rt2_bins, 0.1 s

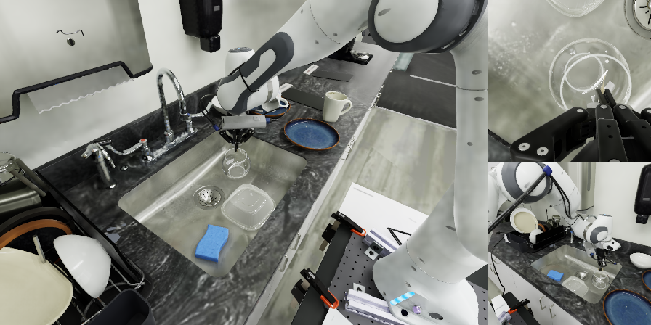R 618 -112 -2, 0 0 -100, 72 70 0, 2. Camera 203 456 543, 42 -63 -66, -81 -59 5

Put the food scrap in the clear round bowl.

0 128 128 121 128 128 128 254
